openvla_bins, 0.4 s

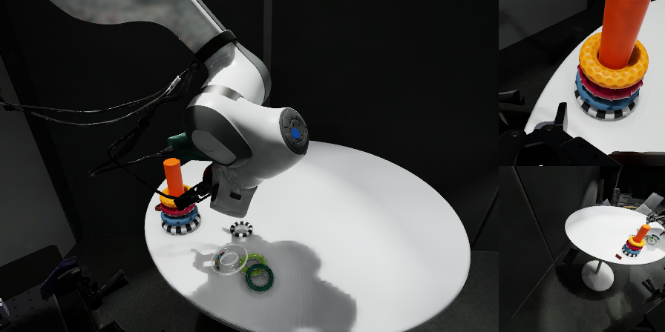R -126 71 656, -56 35 76, 66 -37 66, 88. Camera 508, -1 -88 -47

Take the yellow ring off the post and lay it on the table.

122 133 138 128 128 127 255
